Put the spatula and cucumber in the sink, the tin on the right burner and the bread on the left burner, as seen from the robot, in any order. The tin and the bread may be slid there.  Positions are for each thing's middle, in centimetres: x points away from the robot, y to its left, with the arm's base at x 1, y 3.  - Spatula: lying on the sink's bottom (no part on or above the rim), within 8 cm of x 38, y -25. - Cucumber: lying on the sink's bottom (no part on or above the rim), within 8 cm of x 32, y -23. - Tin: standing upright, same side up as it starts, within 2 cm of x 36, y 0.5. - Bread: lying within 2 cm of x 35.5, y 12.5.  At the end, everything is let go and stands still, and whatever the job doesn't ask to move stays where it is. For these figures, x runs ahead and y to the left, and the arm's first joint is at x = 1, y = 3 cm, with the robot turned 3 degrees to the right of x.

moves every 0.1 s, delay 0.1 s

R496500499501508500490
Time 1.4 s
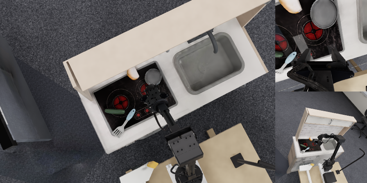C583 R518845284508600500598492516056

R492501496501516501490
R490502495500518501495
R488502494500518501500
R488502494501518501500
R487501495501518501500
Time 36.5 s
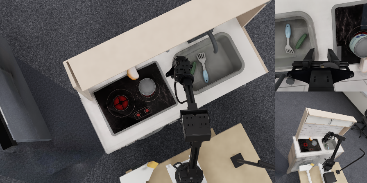C583 R537847308500600500406500465035

R470498496500494499500
R465498496500494499500
R469499496500494499500
R468499496500493499500
R470499497500494500500
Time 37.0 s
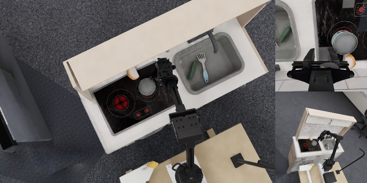C583 R523846307500600501409500459035

R473499497500494500500
R477500495499495499500
R481501495499496498500
R484501496499497499500
R487501496499496499500
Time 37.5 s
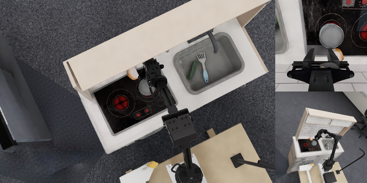C583 R513845307499600503411500455035

R489501496499497499500
R490501496499497499500
R490501496498497499500
R491501496498497498500
R492500496
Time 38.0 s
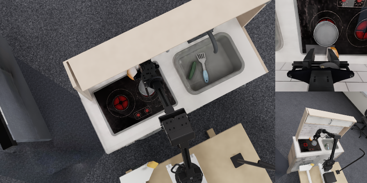C583 R509845307498600503412500453035

R494501496
R496501497
R498501497
R498501497
R498501497
R497500497
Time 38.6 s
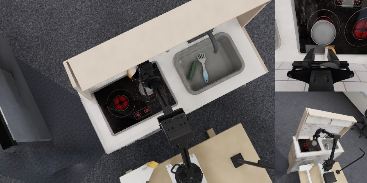C583 R507846307499600503412500453035

R499500497
R499500499
hold
hold
hold
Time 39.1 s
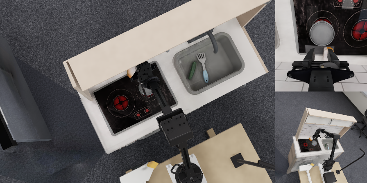C583 R507846306499600502413501451035

R487502506501500500521
R476504510500501500521
R475505509500499500510
R482512505
R488515503
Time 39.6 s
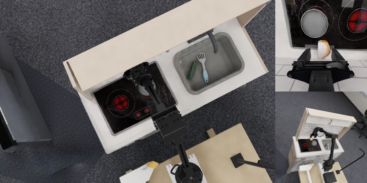C583 R499847309499600503412501452055

R493514502
R497512502
R498511501
R500509501
R499508502
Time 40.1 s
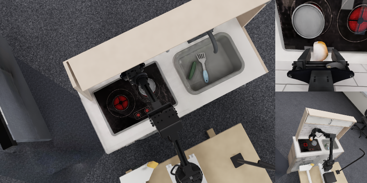C583 R497853309501600500413501452055

R499508502
R499508502
R500508502
R499505502
R499502501
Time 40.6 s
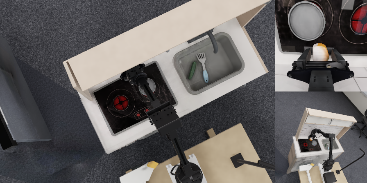C583 R497856309501600500412501452055

hold
R499500502
R499500502
R499500502
hold
hold
